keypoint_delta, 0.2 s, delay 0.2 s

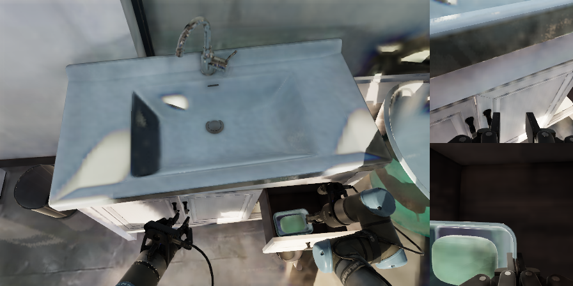R 344 988 223, -28 96 7, 95 27 15, 3. L -93 841 193, 31 60 73, 93 -5 -35, 30. Camera 762, 1 88 48, 100 -1 0

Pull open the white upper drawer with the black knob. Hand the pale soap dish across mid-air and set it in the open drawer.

R499569507504502493495500492 L472626526513485501526480507
